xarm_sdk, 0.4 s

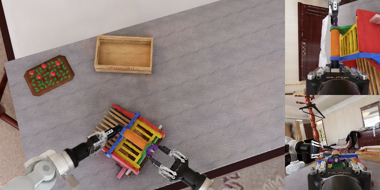R 385 -76 211, 76 65 2, 64 -75 -19, 46. L 483 18 212, 36 -91 -23, -15 19 -97, 23. Camera 164 15 1458, 32 -8 -95, -25 -97 0
right.set_servo_cartesian([384.6, -75.6, 211.3, -83.9, -79.3, -55.5])
right.set_gripper_position(384)
left.set_servo_cartesian([483.1, 18.1, 211.7, -103.3, -3.8, -157.6])
left.set_gripper_position(190)

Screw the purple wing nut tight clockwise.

right.set_servo_cartesian([384.4, -75.8, 210.2, -85.7, -79.0, -53.8])
right.set_gripper_position(521)
left.set_servo_cartesian([483.2, 18.1, 211.8, -102.8, -3.7, -157.6])
left.set_gripper_position(299)
